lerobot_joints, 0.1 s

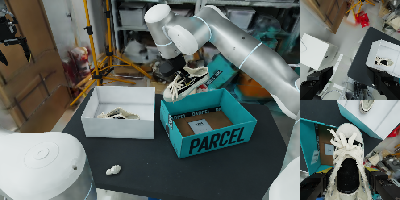R joints -93 28 21 83 -119 -22 9, 897 0 303, 30 -32 -90, 78 63 4, 70. L joints 91 85 -39 61 108 -35 -89, 714 721 425, 1 -3 -100, 46 -89 3, 84. Camera 64 5 830, 77 15 -63, 19 -98 0
{"right_j1.pos": -93.3, "right_j2.pos": 27.9, "right_j3.pos": 21.1, "right_j4.pos": 83.0, "right_j5.pos": -118.8, "right_j6.pos": -21.8, "right_j7.pos": 8.7, "right_grip.pos": 83, "left_j1.pos": 90.6, "left_j2.pos": 84.5, "left_j3.pos": -39.1, "left_j4.pos": 61.5, "left_j5.pos": 107.9, "left_j6.pos": -34.7, "left_j7.pos": -88.8, "left_grip.pos": 100}

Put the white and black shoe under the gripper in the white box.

{"right_j1.pos": -93.3, "right_j2.pos": 28.0, "right_j3.pos": 21.1, "right_j4.pos": 83.1, "right_j5.pos": -118.9, "right_j6.pos": -21.8, "right_j7.pos": 8.7, "right_grip.pos": 37, "left_j1.pos": 90.6, "left_j2.pos": 84.5, "left_j3.pos": -39.1, "left_j4.pos": 61.5, "left_j5.pos": 107.9, "left_j6.pos": -34.7, "left_j7.pos": -88.8, "left_grip.pos": 100}
